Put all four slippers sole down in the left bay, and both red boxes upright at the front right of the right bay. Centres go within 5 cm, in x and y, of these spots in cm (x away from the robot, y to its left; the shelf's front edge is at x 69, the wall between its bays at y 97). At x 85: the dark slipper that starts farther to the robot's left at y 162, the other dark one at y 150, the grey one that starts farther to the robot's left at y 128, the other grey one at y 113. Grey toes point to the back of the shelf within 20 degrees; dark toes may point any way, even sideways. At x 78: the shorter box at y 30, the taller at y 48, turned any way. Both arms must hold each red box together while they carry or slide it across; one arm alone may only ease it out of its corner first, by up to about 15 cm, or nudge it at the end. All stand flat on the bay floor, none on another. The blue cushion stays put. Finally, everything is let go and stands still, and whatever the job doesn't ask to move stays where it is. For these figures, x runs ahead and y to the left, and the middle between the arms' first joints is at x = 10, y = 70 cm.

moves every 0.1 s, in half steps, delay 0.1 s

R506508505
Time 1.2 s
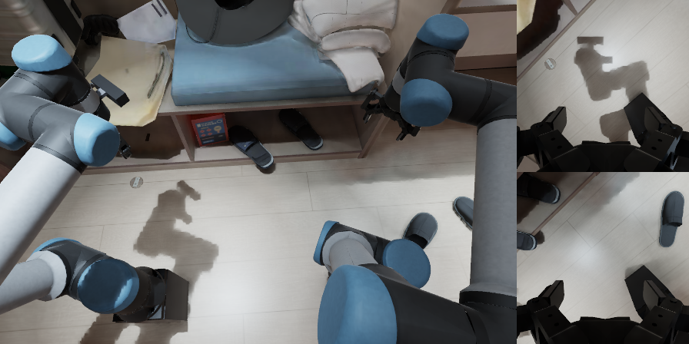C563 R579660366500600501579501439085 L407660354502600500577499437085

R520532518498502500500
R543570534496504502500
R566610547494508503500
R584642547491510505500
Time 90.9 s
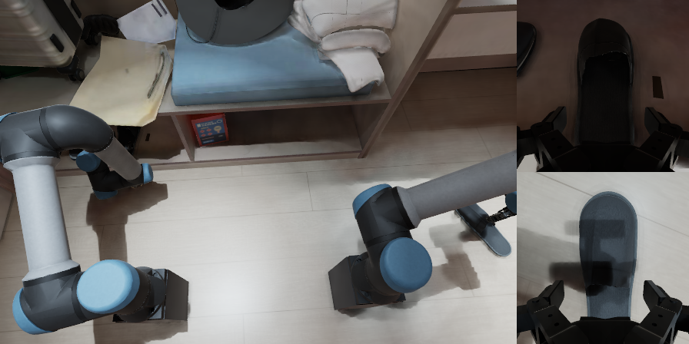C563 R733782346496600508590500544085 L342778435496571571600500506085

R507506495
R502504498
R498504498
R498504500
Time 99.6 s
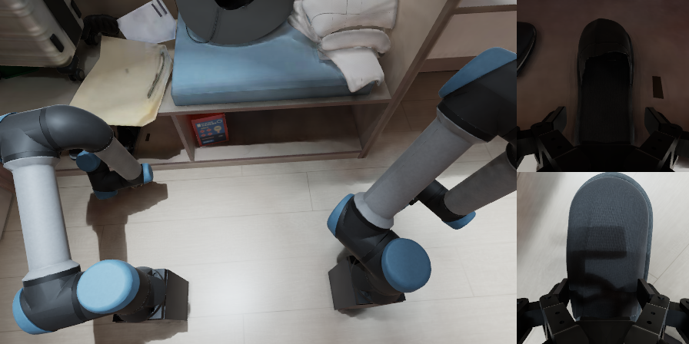C563 R624765364494600494559498419069 L342778435496571571600500506085

R397484548501506492490
R379482546501508490490
R365482541501508490490
R354480534503510490490
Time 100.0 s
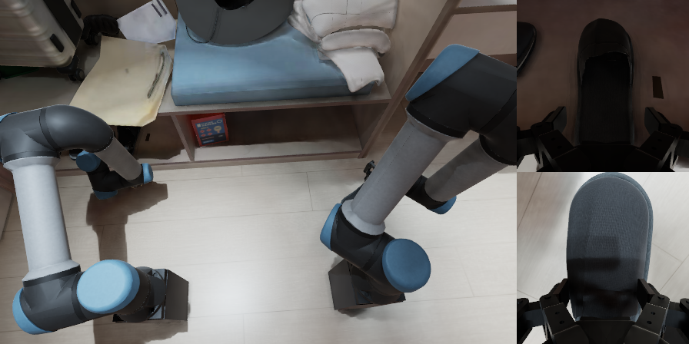C563 R603762372499600494555495417069 L342778435496571571600500506085

R347480523505510490490
R342478510507510491490
R346480497507510493490
R351480485507510493490
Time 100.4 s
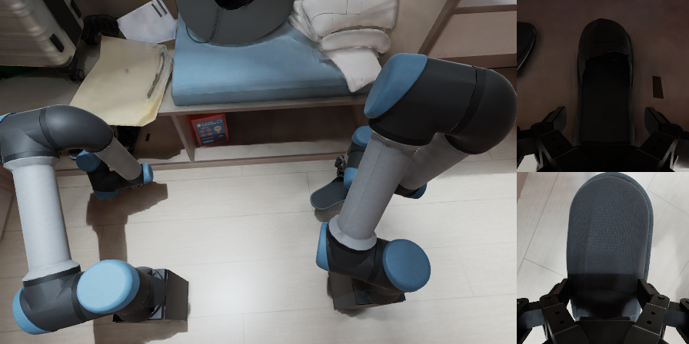C563 R575759374505600497550495413069 L342778435496571571600500506085

R362480476507508495490
R374482471508508497490
R393484469508506499490
R413488469506506499490
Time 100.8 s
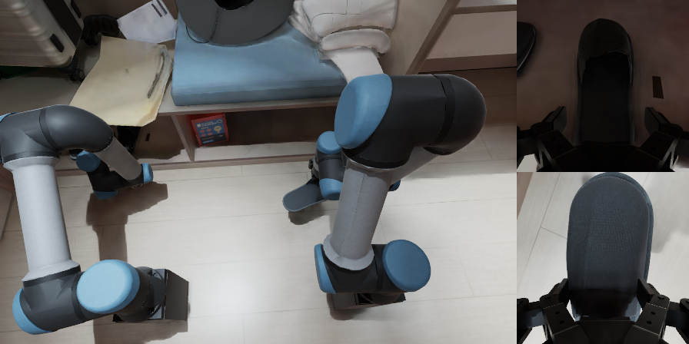C563 R551756369507600502545498411069 L342778435496571571600500506085

R434490473504504498490
R462494482
R483496492
R496496500
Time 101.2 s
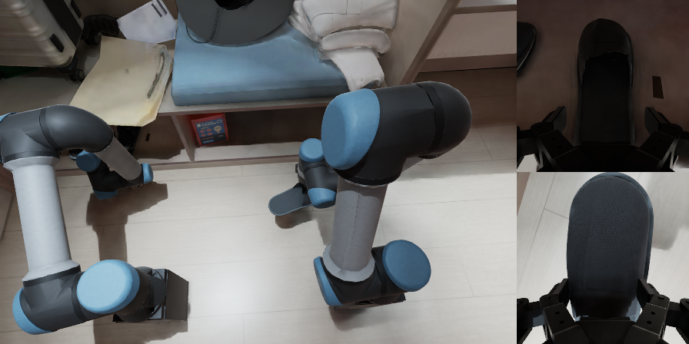C563 R542755366508600503543499410069 L342778435496571571600500506085

R500498500
hold
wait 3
L518502498500502500500
L567504495498510500500
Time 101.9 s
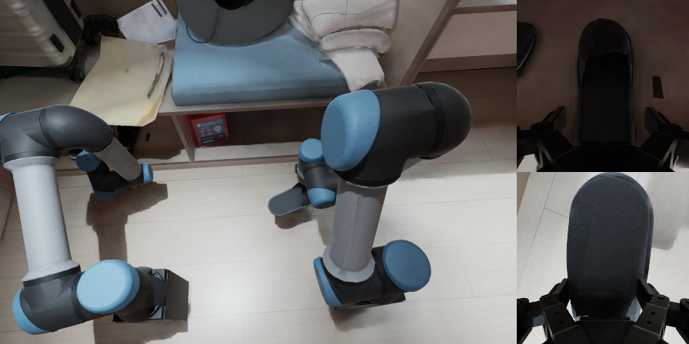C563 R542754366508600503543500410069 L343778435496571571600500505085

L636508485496522500500
L702510472496534500500
L748508448496542500500
L775500419494550501500
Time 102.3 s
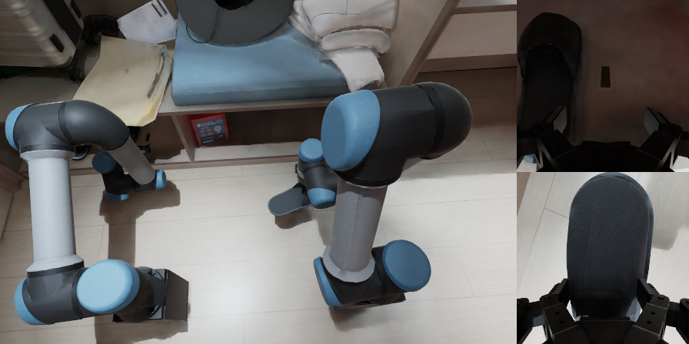C563 R542754366508600503543500410069 L374779430509572568599500487085

L781492385492554503500
L770482356494558503500
L746472336494558503500
L712464324494556503500
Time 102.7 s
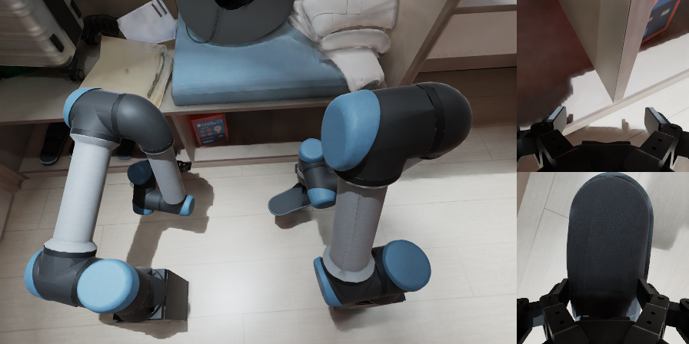C563 R542754366508600503543500410069 L424777406530576558588500453085

L674458326494552503500
L636456341496548504500
L600456363496542504500
L569464394498532504500
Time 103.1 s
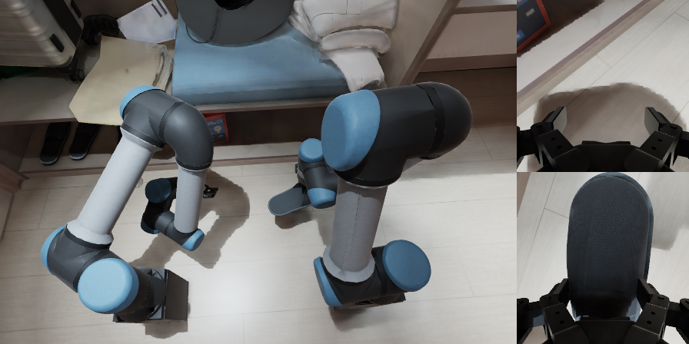C563 R542754366508600503543500410069 L451769376544579543570500428085

L539476436498518502500
L517488472500508500500
L503496494
L500500498
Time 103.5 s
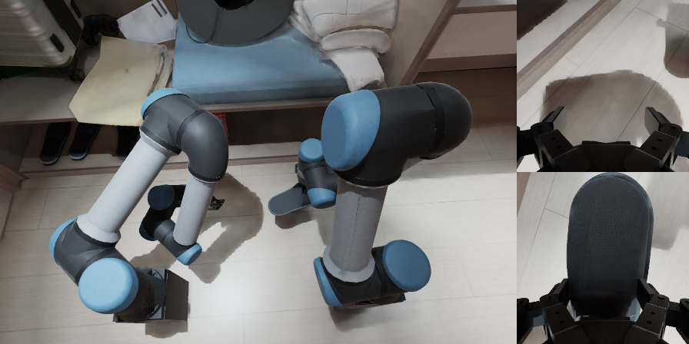C563 R542754366508600503543500410069 L456766368547579539564500423085

hold
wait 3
L523498494502504500500
L576490481504512496500
L643480458507524493500
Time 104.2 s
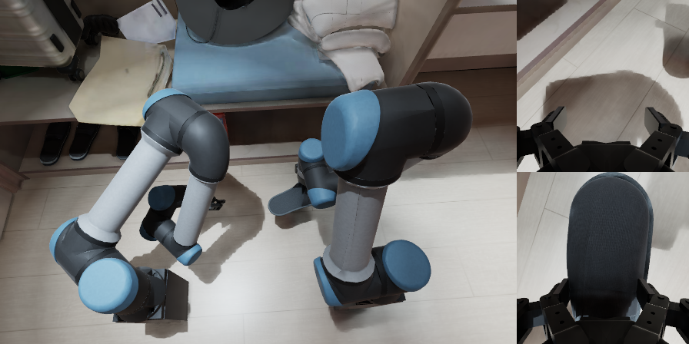C563 R542754366508600503543500410069 L460766367548579538562500421085

L692470431509534487500
L704464406510536485500
L679466399508532485500
L620474422503522490500
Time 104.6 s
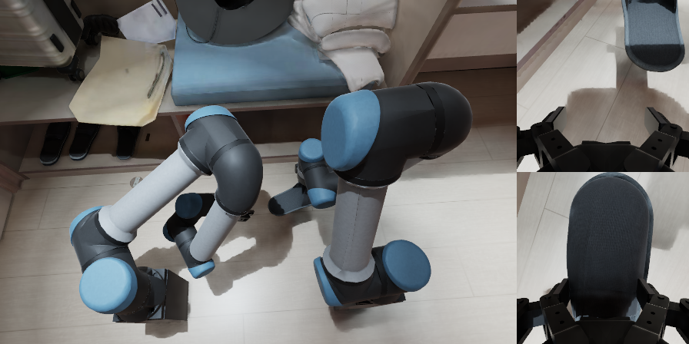C563 R542754366508600503543500410069 L495760351562572530544500410085

L556486463501510494500
L517494492
L504498502
hold
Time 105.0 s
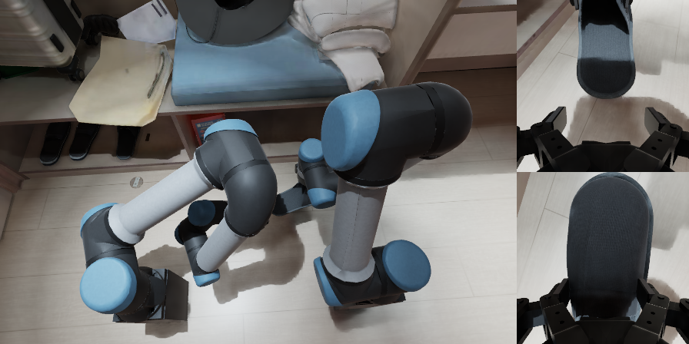C563 R542754366508600503543500410069 L501759347565571528539500408085

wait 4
L514504505
L546516521500498502500
L587526537
L614524550500498504500
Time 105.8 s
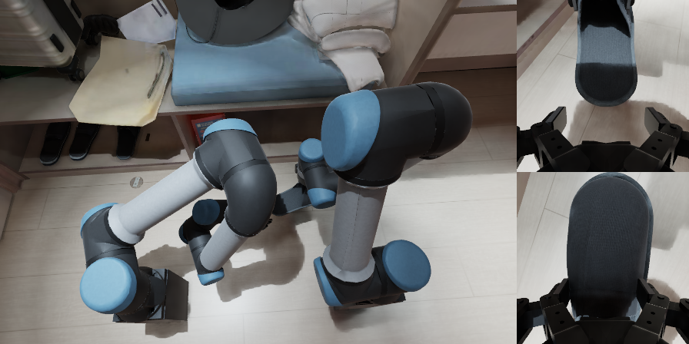C563 R542754366508600503543500410069 L509762350564571528540500408085

L612514547
L583504534500498502500
L539500516
L510498505
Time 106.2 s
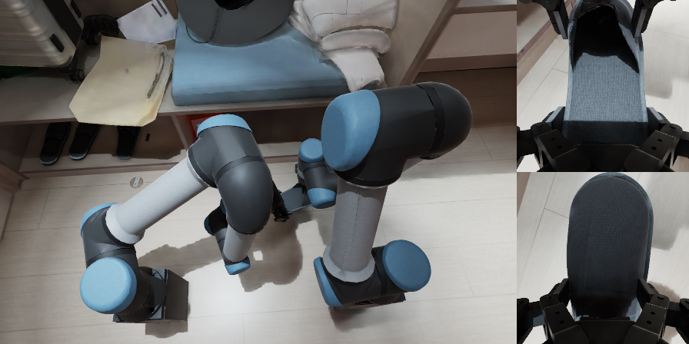C563 R542754366508600503543500410069 L524764357563572529541500409085

hold
hold
hold
L502498500500500500460
L500498500500500500460
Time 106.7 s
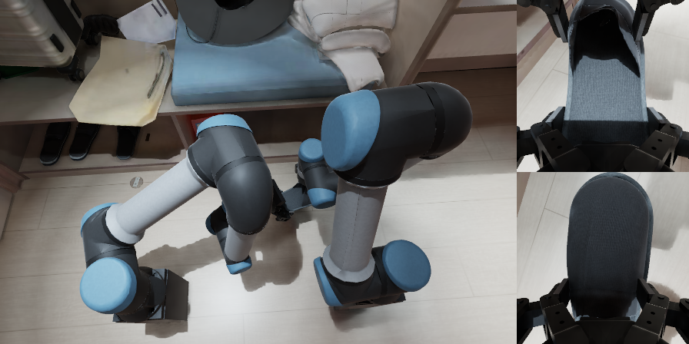C563 R542754366508600503543500410069 L524764357563572529541500409083

L500500500500500500460
L500498500500500500460
L500498500500500500460
L500498500500500500460
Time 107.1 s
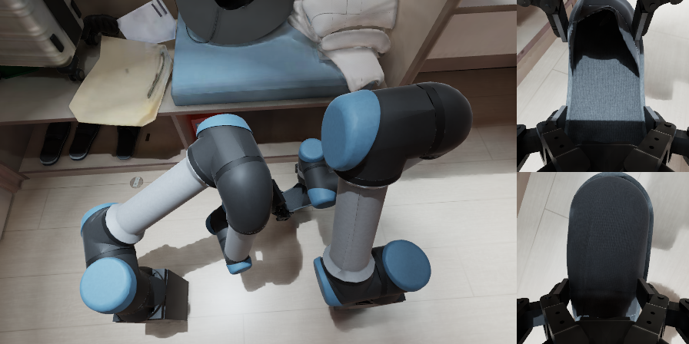C563 R542754366508600503543500410068 L524764357563573528541500409077

hold
hold
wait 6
R500500500500500500516
R500500500500500500516
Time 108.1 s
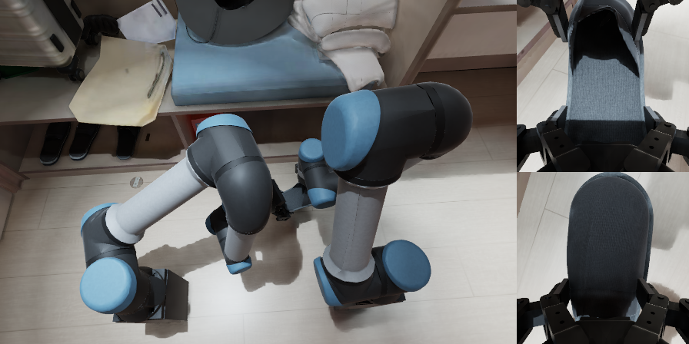C563 R542754366508600503543500410068 L524763357563573528541500409077

R500500500500500500516
R500500500500500500514
hold
hold
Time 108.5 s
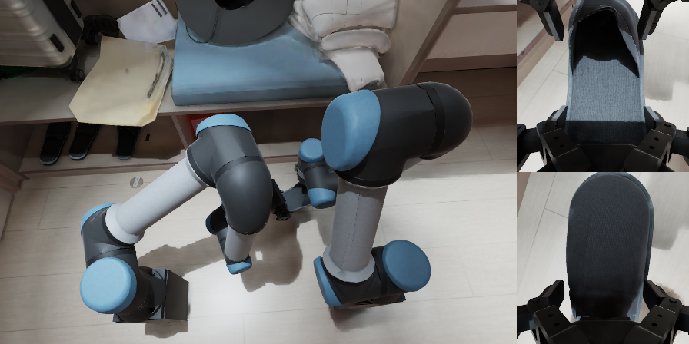C563 R542754366508600503543500410084 L525763357563572529541500409077

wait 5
R500488500
R500476500
R500466500
R500466502
R500466502
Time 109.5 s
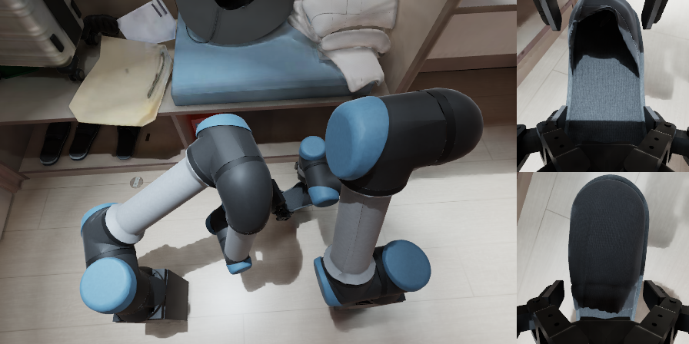C563 R542750365508600503543499410084 L525763357563572529541500409077

R500466504
R500466502
R500464504
R500464504502500500460
